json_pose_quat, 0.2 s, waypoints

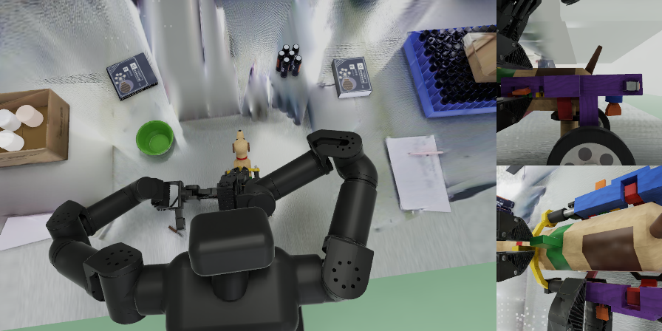R 345 -18 183, 56 -17 -81, 7 98 -16, 13. L 280 20 132, 0 -100 0, 0 0 -100, 34. Camera 43 -41 1224, 30 -1 -96, -4 -100 -1
{"right": {"position": [0.345, -0.018, 0.183], "rotation": [0.297, 0.011, 0.951, -0.088], "gripper": 0.013}, "left": {"position": [0.280, 0.020, 0.132], "rotation": [0.000, 0.001, 0.708, -0.706], "gripper": 0.034}}

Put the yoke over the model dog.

{"right": {"position": [0.346, -0.016, 0.184], "rotation": [0.298, 0.010, 0.951, -0.086], "gripper": 0.000}, "left": {"position": [0.284, 0.023, 0.129], "rotation": [0.003, -0.001, 0.712, -0.702]}}
